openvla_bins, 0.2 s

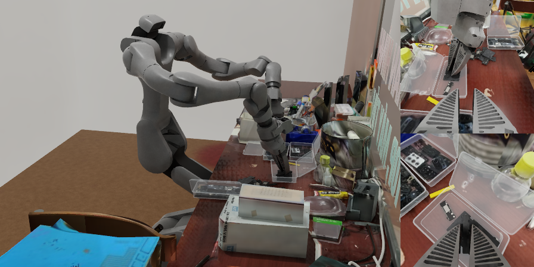R 336 143 1855, 38 77 51, 49 30 -82, 19. L 301 28 1951, -8 90 -42, -99 -4 11, 29. Base. Camera 796, 0 -94 -34

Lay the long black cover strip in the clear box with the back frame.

126 127 129 129 127 130 38 128 128 128 128 128 128 64 128 128 128
